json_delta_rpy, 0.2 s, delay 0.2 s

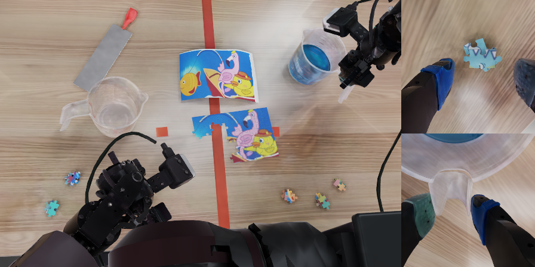R 370 -234 88, 0 1 -100, 70 -71 -1, 25. L 156 148 17, 9 -19 -98, -88 -48 1, 43. Camera 2 199 853, 31 -18 -93, -6 -98 17

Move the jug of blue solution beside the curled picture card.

{"right": {"position": {"x": 1.1, "y": 0.3, "z": -2.2}, "rotation": {"roll": 0.1, "pitch": -0.1, "yaw": 0.0}, "grip": 0.00}}
